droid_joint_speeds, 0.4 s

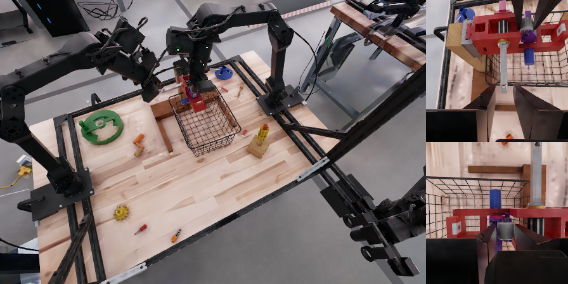R joints -8 102 107 -79 4 -7, 68 -82 237, 10 25 -96, 100 -4 9, 19. L joints 16 99 100 -56 5 19, 107 29 262, 9 -57 -82, -99 4 -13, 19. Camera -445 102 774, 44 -23 -87, -46 -89 1

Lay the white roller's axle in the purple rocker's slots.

[0.01, -0.01, -0.01, 0.01, 0.01, 0.00, 0.57, 0.00, 0.00, 0.00, 0.00, 0.00, 0.00, 0.76]
